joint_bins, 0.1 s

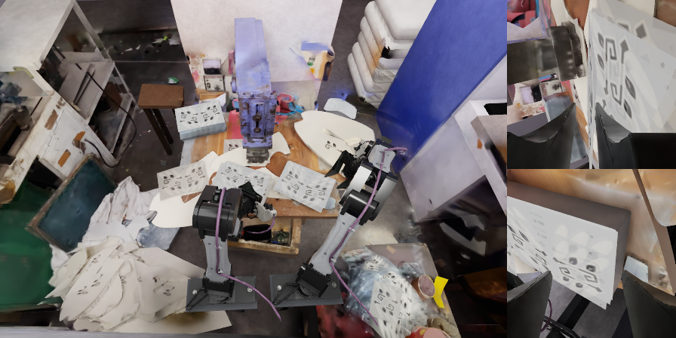R joints -36 133 102 -61 -32 -3, 374 -296 80, 28 44 -85, -47 -71 -53, 69. L joints -11 113 19 67 21 95, 373 34 62, 74 -51 -43, -41 15 -90, 19. Camera -93 26 1014, 50 -1 -87, -5 -100 -2

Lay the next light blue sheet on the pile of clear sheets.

128 128 128 128 128 128 198 128 121 131 106 127 130 64
